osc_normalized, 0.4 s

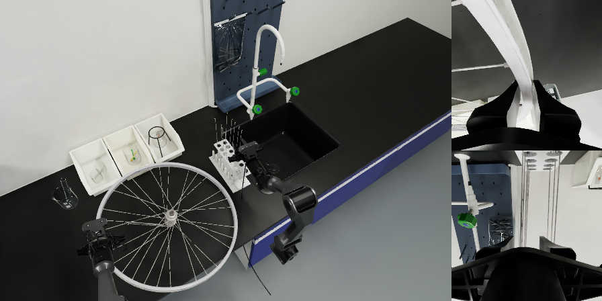R 429 -374 219, 99 -15 0, 15 99 0, 41. L 377 304 133, 61 7 -79, 13 97 19, 14. Camera -236 142 1235, 51 -34 -79, -56 -83 0

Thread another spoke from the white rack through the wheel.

[0.002, 0.000, 0.002, -0.006, 0.001, -0.012, 0.16, 0.000, 0.000, 0.000, 0.000, 0.000, 0.000, 0.79]
